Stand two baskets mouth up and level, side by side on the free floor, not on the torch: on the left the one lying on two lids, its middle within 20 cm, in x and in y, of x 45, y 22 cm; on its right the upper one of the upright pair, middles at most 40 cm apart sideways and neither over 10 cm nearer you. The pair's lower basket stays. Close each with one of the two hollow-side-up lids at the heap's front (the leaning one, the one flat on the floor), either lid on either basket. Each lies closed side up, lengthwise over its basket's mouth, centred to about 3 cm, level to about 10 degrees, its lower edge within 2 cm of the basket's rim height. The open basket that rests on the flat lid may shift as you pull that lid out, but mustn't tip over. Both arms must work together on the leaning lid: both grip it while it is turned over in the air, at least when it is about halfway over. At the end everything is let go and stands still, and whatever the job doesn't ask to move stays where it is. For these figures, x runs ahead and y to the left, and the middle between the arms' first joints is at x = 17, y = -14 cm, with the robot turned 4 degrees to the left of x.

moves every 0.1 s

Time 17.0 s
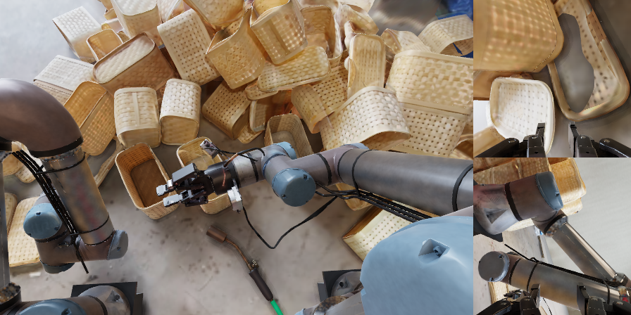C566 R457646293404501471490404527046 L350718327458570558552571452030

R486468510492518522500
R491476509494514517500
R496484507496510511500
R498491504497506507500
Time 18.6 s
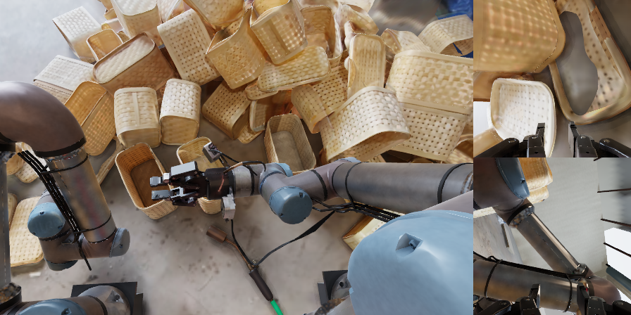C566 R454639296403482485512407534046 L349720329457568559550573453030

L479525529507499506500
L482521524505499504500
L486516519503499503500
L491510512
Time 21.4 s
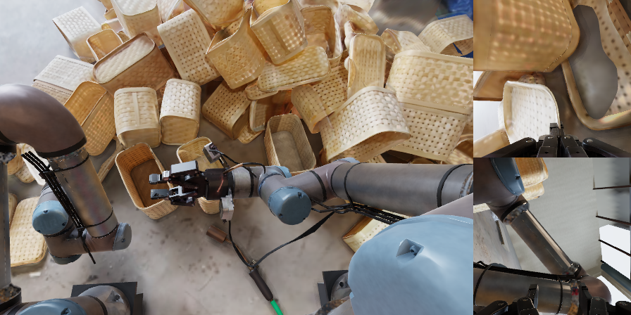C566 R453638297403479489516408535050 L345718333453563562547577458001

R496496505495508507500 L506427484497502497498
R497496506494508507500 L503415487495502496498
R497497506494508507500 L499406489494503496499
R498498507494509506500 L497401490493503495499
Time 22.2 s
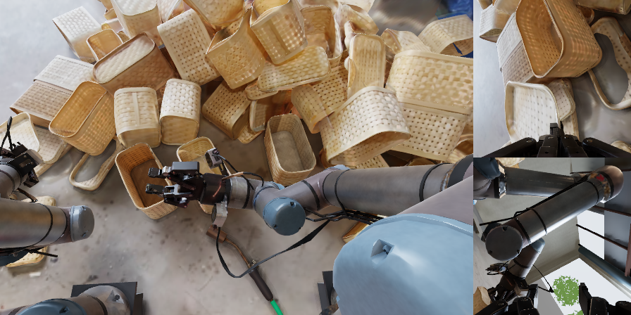C566 R452636300405468506531413539050 L346676329462572558549569447001

R501503509494510505500 L511419494491518494499
R502504509494510504500 L517429495490523494499
R502505509494510504500 L522436496490528494499
R503506509494510503500 L529446498490533493499
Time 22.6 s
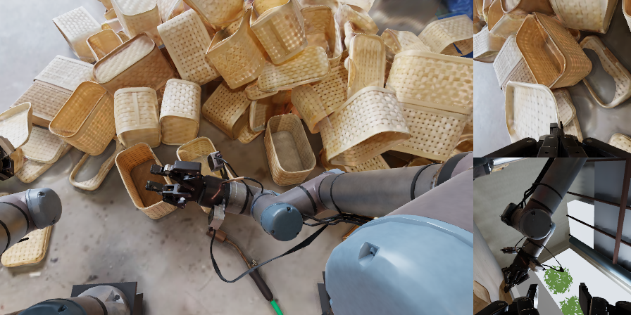C566 R452636302408465515538417540050 L349659328476579557542561433001

R504507509494511503500 L533453499490537493499
R505509509494511502500 L537460500490540492499
R506510509494511502500 L539463500490542492499
R506512509494511501500 L541466500490543492499
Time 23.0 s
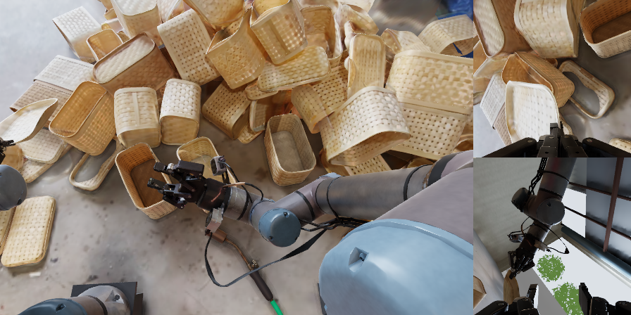C566 R453638305410464525544419540050 L358649328499585553521552417001

R507513509494511501500 L541467500490543492499
R508514509495511501500 L541467500490544492499
R508515509495511500500 L541467500490544492499
R509515509495512500500 L541468500490544492499
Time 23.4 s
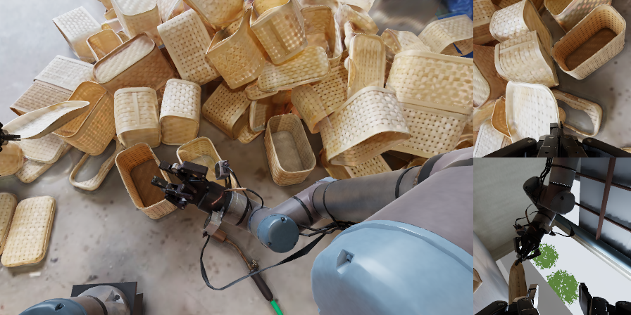C566 R455640307413464534548421539050 L367642328522588541492544410001

R509516509494512500500 L541469500489544491499
R509516509494512500500 L541469500489544491499
R509516509494512500500 L542469500489544491499
R509516509494511500500 L541469500489544491499
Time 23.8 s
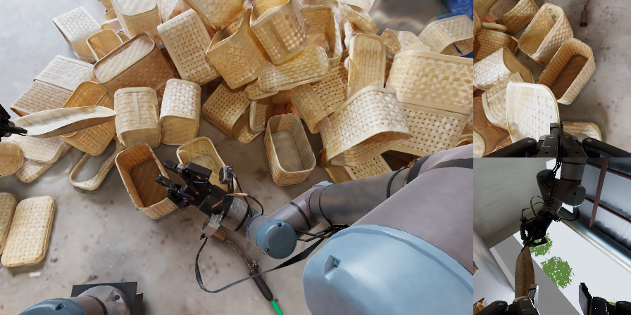C566 R457643309417466544552423538050 L377635328540589521462537415001

R509516508495511500500 L541468499490544492499
R509514507495510500500 L541468499490544492499
R508513507496509499500 L541469499489545492499
R506511505497507499500 L540469499489545492499
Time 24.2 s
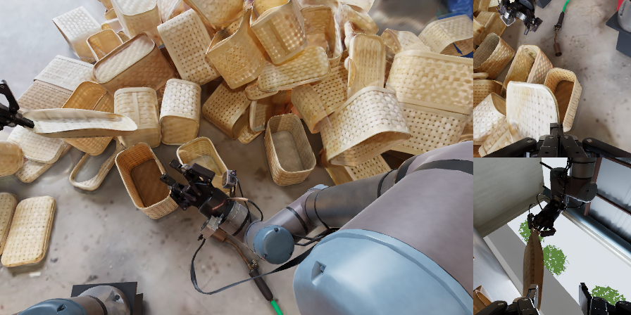C566 R459646311421467553555425536050 L387627328549587496436533431001

R505509504497505499500 L540469499489545492499
R503507502498503500500 L539469499489544492499
R502505501 L539469499489544492499
R501503500 L538470500489543492499
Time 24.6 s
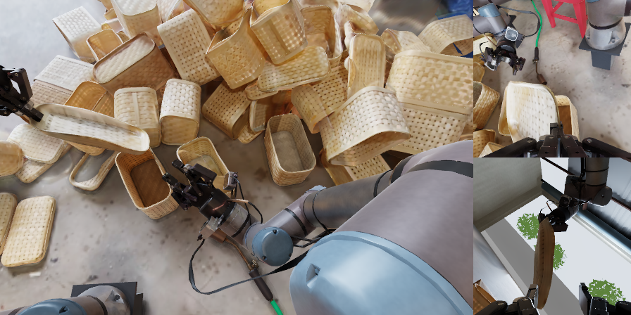C566 R460648312423468556556425535050 L396620328549582470417533455001

R500502500 L536471500489542492499
R500502499 L530476500491535493499
R500502499 L524480500493529495499
R500502499 L516487500495519496499
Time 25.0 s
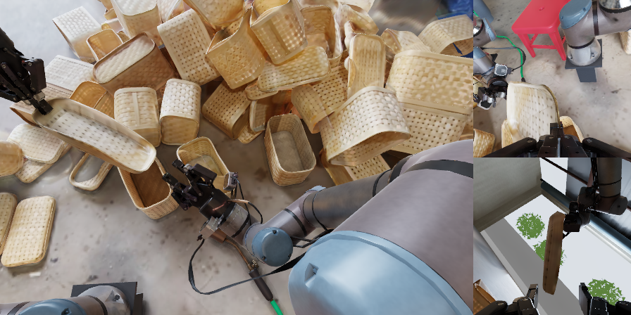C566 R460648312423468556557425535050 L403614328541576450409535479001

L510492500497512498499
L506495500498506499499
L503498500499503500499
L502499500
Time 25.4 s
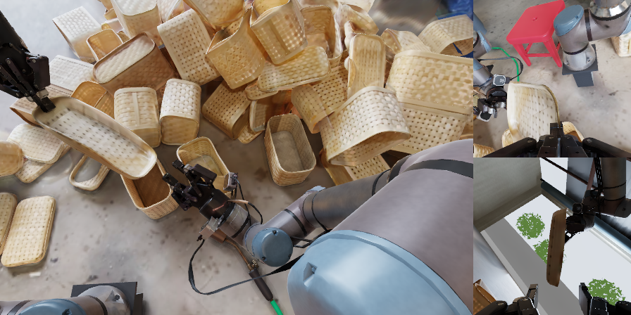C566 R460648312423468556556426535050 L405613328538574445408536485001

hold
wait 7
R494500505
R488501509499499501500
R476500518498499502500
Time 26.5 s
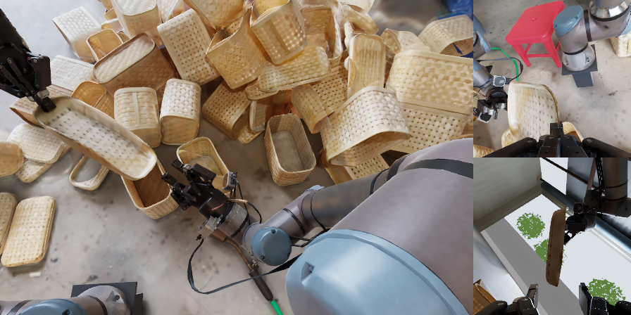C566 R459648313423468556557426536050 L405613328538574445408536486001

R466498525497498503500
R461494528498498502500
R460491529
R467491523
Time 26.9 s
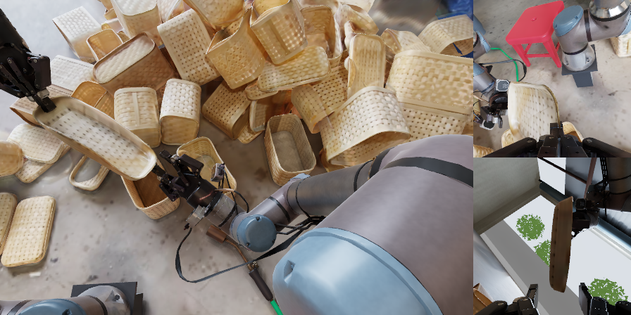C566 R451647319423468555557427538050 L405613328538574445408536486001

R475492518
R484495511
R490497507
R495498504
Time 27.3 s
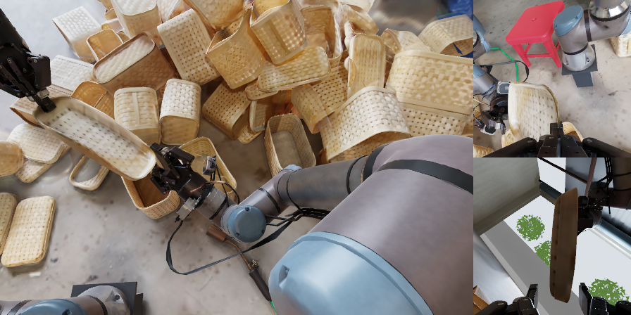C566 R446646323423468555557428538050 L405613328538574445408536486001

R497499502
hold
hold
hold
hold
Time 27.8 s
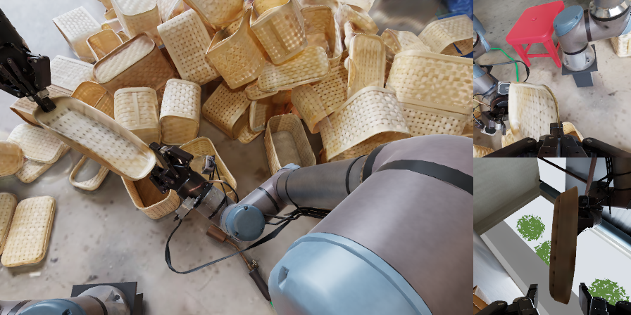C566 R446645323423468555557428538050 L405613328538574445408536486001

R500500500500500500460
R500500500500500500460
R499500500500500500460
hold
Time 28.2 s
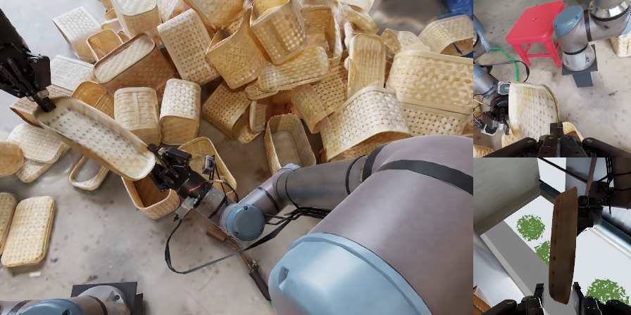C566 R445645323423468555557428538028 L405613328538574445408536486001

R499500501500500500465
R500500501500500500480
R500500501500500500482
R500500501500500500482
R499501500498499501482 L500499500499499500499
R499501500497498502490 L500499500497498501499
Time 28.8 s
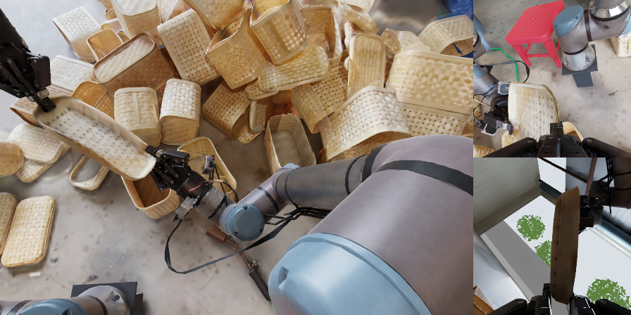C566 R445646323423468555557428539019 L405613328538574445408536485001

R497503499493496504490 L500499500493495504499
R495505497489493506490 L501499500489493506499
R493508495483489509490 L501499500483489509499
R491509494478485512490 L502498500478485512499
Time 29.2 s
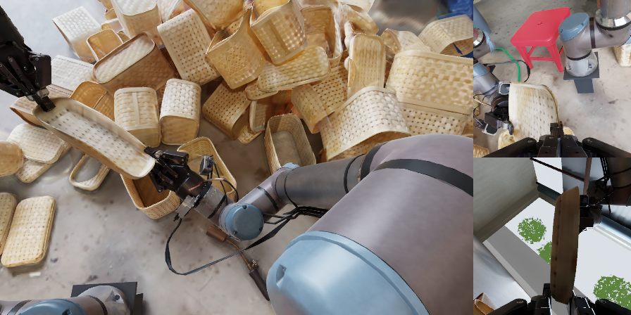C566 R444646322421469553558434548019 L405612328538571441407530477001

R489511491473482515490 L502497500473482515499
R487511489469479517490 L503497501469479517499
R486511487466478519490 L503497502466478519499
R486510485465477519490 L503497502465477520499
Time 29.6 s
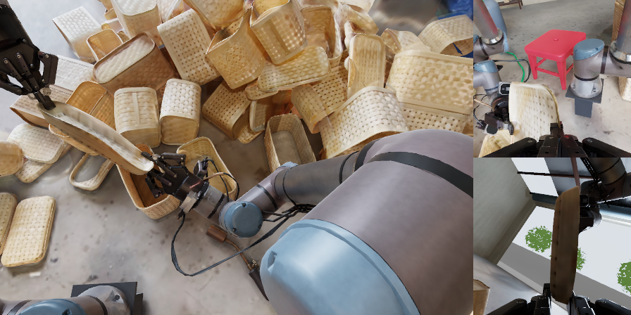C566 R441649320417470547556456570019 L406611328539561432410510457001

R486508483464476520490 L503497503464476520499
R487506482464476520490 L503497503464476520499
R488504481464475520490 L503497503464475520499
R488502480464475520490 L503497504463475520499
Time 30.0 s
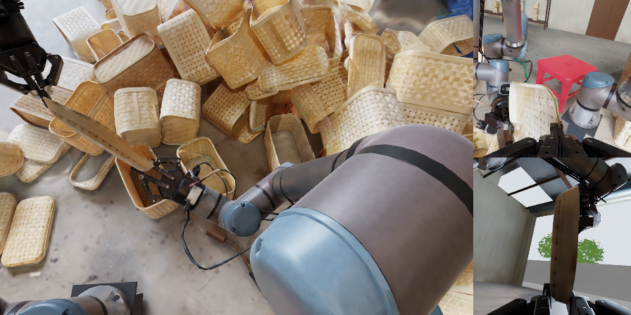C566 R438650315414469539544489589019 L407610329545547424421481441001

R489500479464475520490 L503498504463475520499
R490499479464475520490 L503498504463476520499
R492497478464475519490 L503499505463476520499
R493495478464475519490 L503499505463476520499
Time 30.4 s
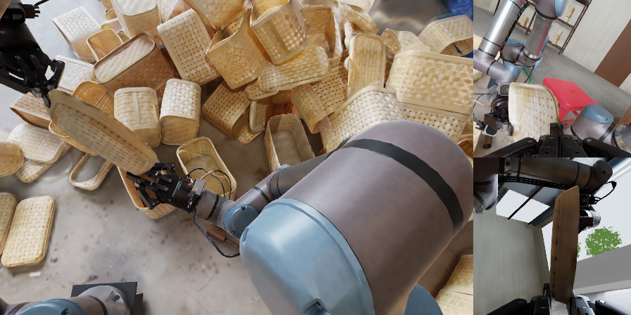C566 R435649311412464531524523594019 L408610330555532422440450437001

R494493478463475519490 L503500505463476520499
R496491478463475519490 L502501506463476520499
R497490479465476519490 L502501505465477519499
R499490481467477518490 L502502505466477519499
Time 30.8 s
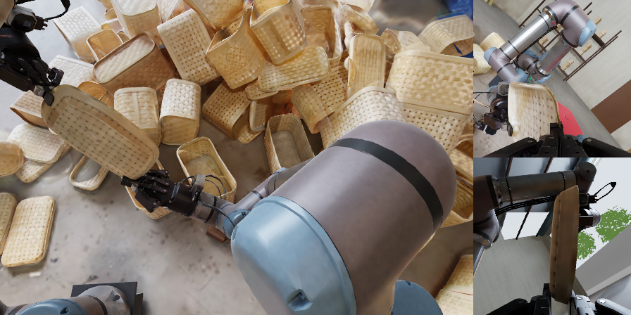C566 R434647306413458525499552585019 L408610331566519427462425446001

R500490484471480516490 L501502504470480516499
R501491486475483514490 L501502504474483514499
R501493489480487510490 L500502503480487511499
R501495492485490507490 L500502503485490508499
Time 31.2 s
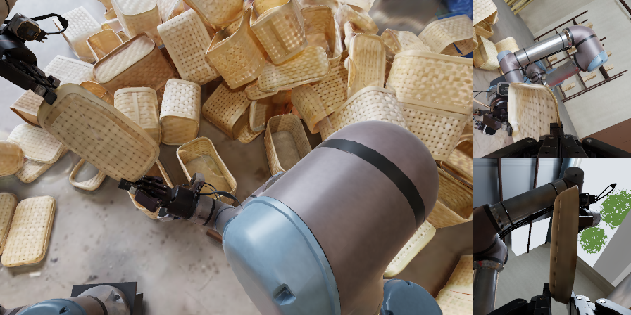C566 R434644303415452522480567571019 L409610332574512434479411460001

R501498494490494504490 L500501502490494505499
R501500496494496502490 L500501501494496503499
R500501497497498501490 L500501500497498501499
R500502498
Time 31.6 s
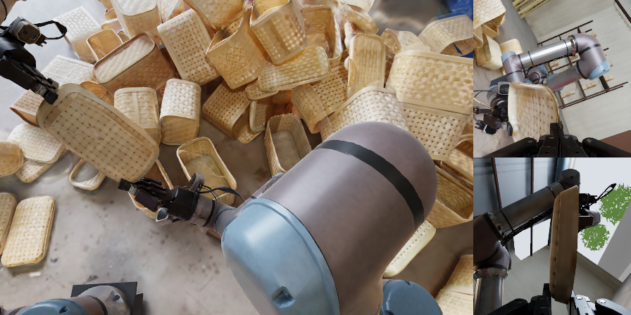C566 R434643302415451521476571566019 L409610332576511436484408465001

R500502498
R500502498
R500502499
R500502499
R500502499 L500500501499500500534
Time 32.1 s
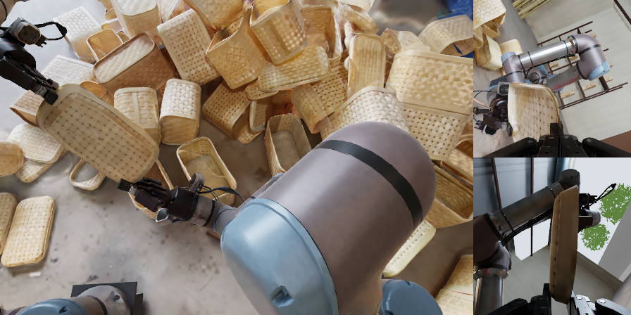C566 R434644302415451521475571566019 L409610332576511436484408465001

R500502499 L499500501499500500534
R500502499 L499500501500500500534
R500502499 L499500501500500500534
L494500505500500500523
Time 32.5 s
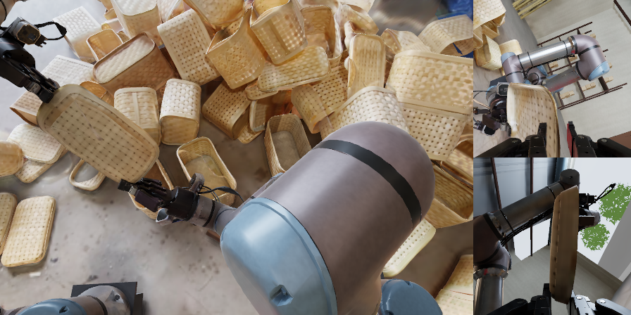C566 R434644302415451521475571566019 L409610332577510436484408465030

L490499509500500500508
L477499517501500501500
L466500524503501501500
R500503499499501500490 L456509518511503505500
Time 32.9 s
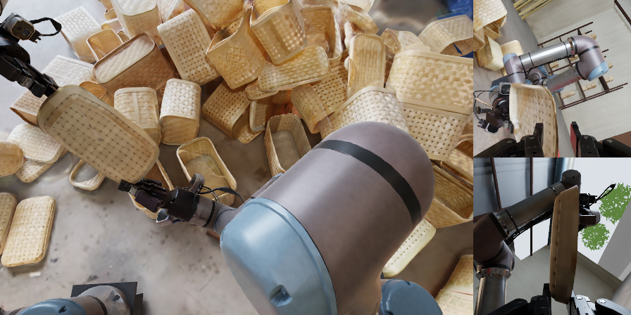C566 R434644301415451521475571566019 L404610335576511437484408464034

R499505499497502500490 L450518511519505508500
R498511499493504499490 L446529499528508511500
R497517498490507498490 L444538490535510514500
R496524497486509497490 L443542484540511516500
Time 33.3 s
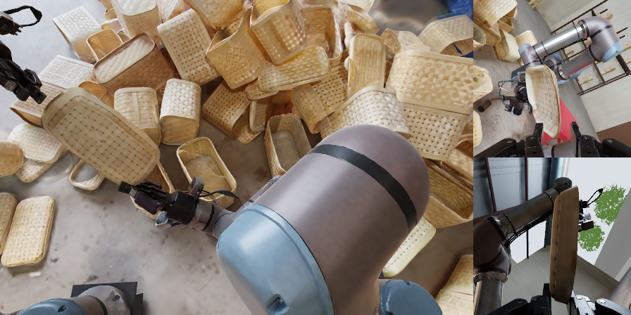C566 R434646301416453526478575563019 L392616336571530437488416447034

R495529497483511497490 L442545480542512517500
R494533496482512497490 L443547479543512517500
R494534496481513496490 L443548479543512517500
R494535496480513496490 L445552480543512517500
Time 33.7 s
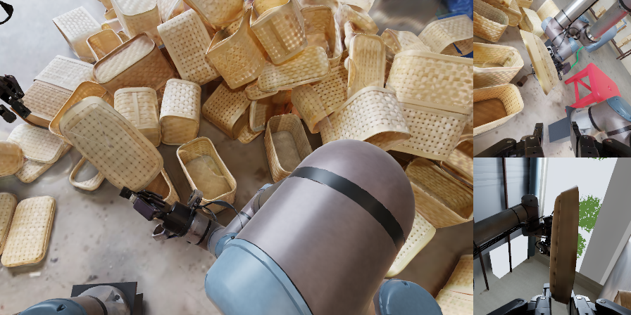C566 R432654300417460540485584553019 L378627331559560446492438422034

R494535495480513496490 L448556482542511517500
R494536495480513496490 L452564484541511516500
R494536495480513496490 L455569486540511516500
R494536495480513496490 L460578488538510515500
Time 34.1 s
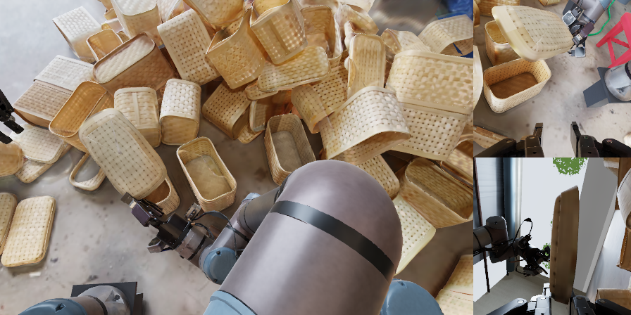C566 R431663299421471554493592539019 L366642327546582467490467406034

R495536495480513496490 L464584490537510515500
R495535495480513496490 L469591492536509514500
R495535495480513496490 L472596494534509514500
R495535494482512497490 L475600495534509513500
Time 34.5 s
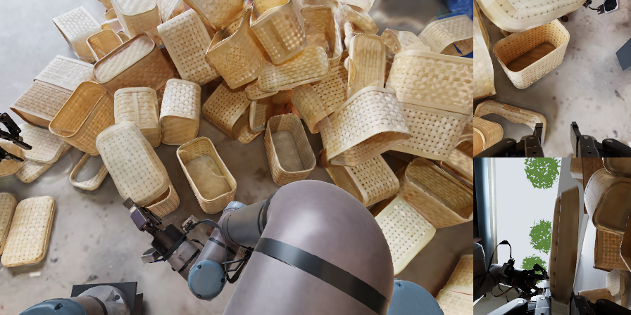C566 R430670297426482565499597525019 L359661325535593487486492401034

R494536493483512497490 L477603495533509513500
R494536492487509498490 L478604495533509513500
R494537491489508498490 L479606495532509513500
R495535490493505499490 L480603495531509513500
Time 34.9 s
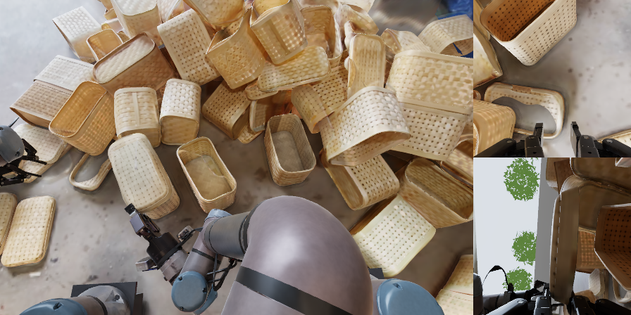C566 R428680295432494573503599511019 L353689325524596515477520405034

R495534489496503499490 L481600495530508512500
R496528491 L485582495525507510500
R497522492 L488566495521505508500
R498514495 L493543496514504506500
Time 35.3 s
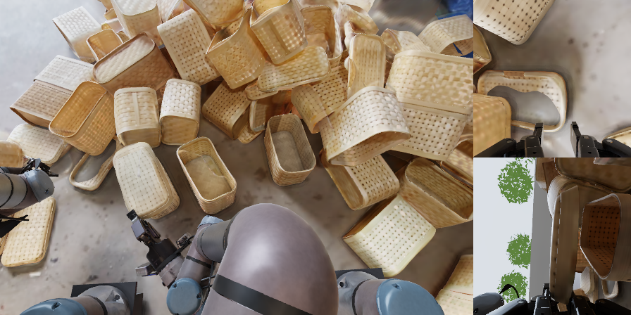C566 R427687293434497575504600508019 L349710324518592534469538413034

R499508497 L496526497508502504500
R499504499 L498514498504501502500
L499507499
L499503499
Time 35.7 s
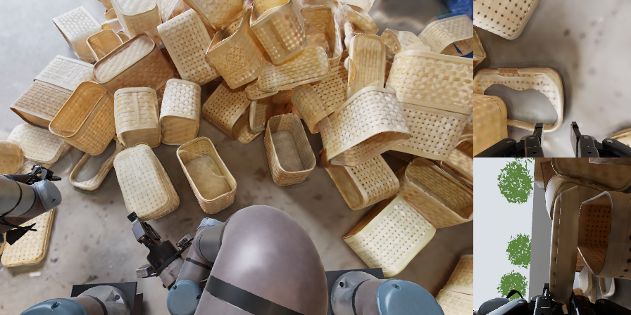C566 R427689292434497575504600508019 L348715323516591539467542415034

hold
hold
R500498501
hold
R500501502 L500505501500500500485
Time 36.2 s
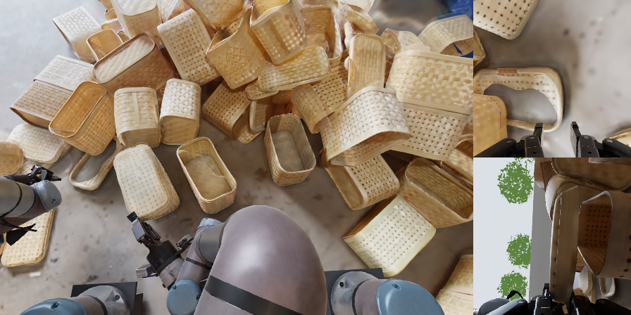C566 R427689292434497575504600508019 L348715323516591539467542415034

R500503503 L501509503500500500485
R499509506500499501490 L502521506500500500485
R498516508 L502531509
R497520510500498501490 L503541512500501500495
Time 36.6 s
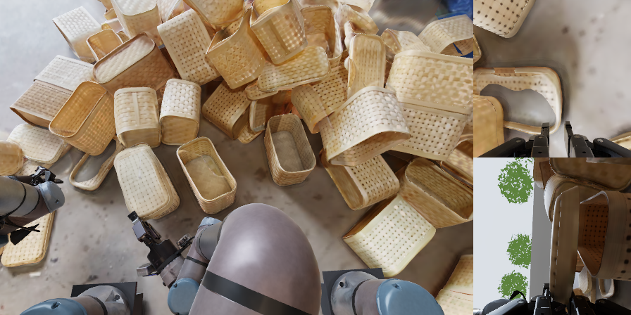C566 R427691293433496575504600508019 L348719324516591539467542415019

R497522511 L504548514
R497521511 L505549515
R497519510 L506548517
R497516509 L506538514
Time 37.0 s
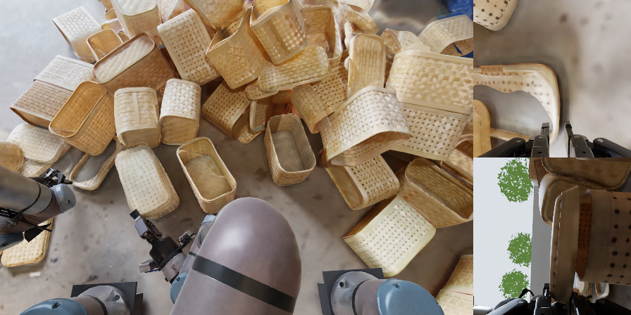C566 R426696296433496574503600508019 L349731327516591539466542416019

R497514508 L505530512
R497511506 L504520509
R498508505 L502513506
R499505503 L501508504
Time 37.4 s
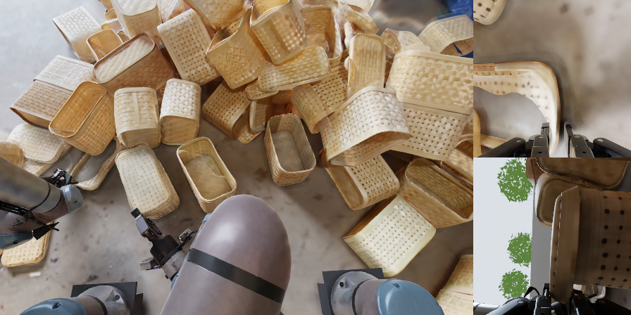C566 R425699297433496574503600508019 L350736329516591539466542416019

R499503502 L501504503
R500502501 L501502502
L500501502
hold
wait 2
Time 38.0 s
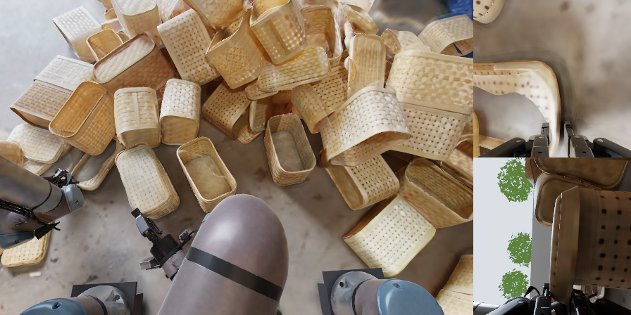C566 R425699297433496574503600508019 L350737330516591539466542416019

R500500500500499501537 L500501501500500500480
R500500500500499501537 L501501501500500500480
R501500500500499501537 L501501501500500500480
R501500499500500500537
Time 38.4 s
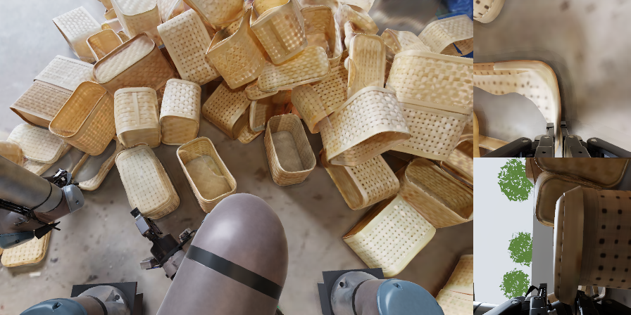C566 R425699297432495573502600508037 L350737330516591539466542416007

R504500497500500500526 L500500501501500501491
R506500494500500500511 L500500500500500501495
R512501487 L500500500500500500495
R517501481 L501500500500500500495
